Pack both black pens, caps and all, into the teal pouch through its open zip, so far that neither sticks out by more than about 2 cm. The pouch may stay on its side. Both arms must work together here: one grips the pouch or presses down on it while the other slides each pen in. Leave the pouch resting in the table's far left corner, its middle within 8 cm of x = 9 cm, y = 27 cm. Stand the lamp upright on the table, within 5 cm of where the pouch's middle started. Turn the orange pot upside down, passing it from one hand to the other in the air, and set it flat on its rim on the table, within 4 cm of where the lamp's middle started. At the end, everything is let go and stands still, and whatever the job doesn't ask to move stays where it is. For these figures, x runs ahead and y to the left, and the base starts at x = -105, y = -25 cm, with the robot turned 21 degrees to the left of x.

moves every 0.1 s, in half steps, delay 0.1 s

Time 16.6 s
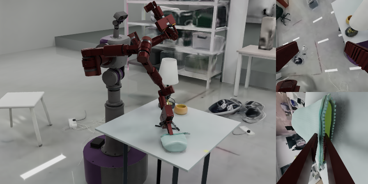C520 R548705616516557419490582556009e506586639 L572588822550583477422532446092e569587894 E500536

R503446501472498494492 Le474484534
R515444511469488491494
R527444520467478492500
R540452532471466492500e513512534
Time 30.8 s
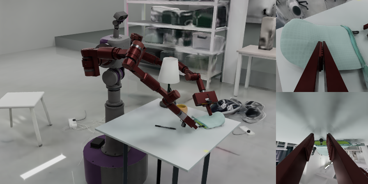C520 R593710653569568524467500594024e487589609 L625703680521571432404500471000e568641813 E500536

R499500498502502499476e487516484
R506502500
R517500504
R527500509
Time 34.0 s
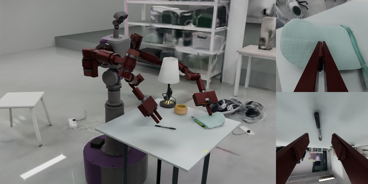C520 R534705660562574473540500592045e482600603 L625703680520571432404500471000e568641813 E500536

R501504502
hold
hold
R490506497499498498484
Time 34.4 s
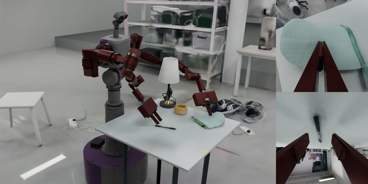C520 R534706660562574473540500592045e484599605 L625703680520571432404500471000e568641813 E500536

R480514497499496496484
R486522497499498496493
R497524497e516504513
R501522497e517494515
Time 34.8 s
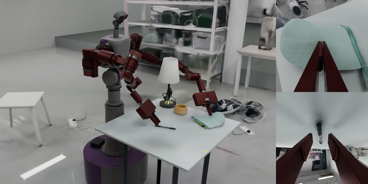C520 R532709660564572473539500592030e484602605 L625703680520571432404500471000e568641813 E500536

R504518499
R502510499500500500470
R500504500500500500470
R500500500500500500491e507488506
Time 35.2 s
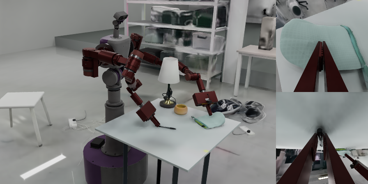C520 R532712659564572473539500592010e487602607 L625703680520571432404500471000e568641813 E500536

R500500500500500500491e505488507
R500500500500500500491
hold
R500482500
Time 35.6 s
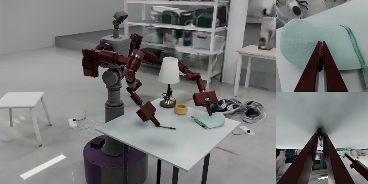C520 R532712659564572473539500592010e487600608 L625703680520571432404500471000e568641813 E500536

R502464499
R529464493501480504491
R557468486501460508491e446384478
R588482477502440506491e436382480
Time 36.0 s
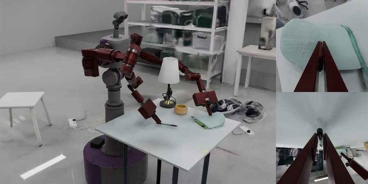C520 R536707659564574481528500596010e483591605 L625703680520571432404500471000e568641813 E500536

R611494472503424503491
R602506469501434497491
R594508476501444491491
R570520492502466493491
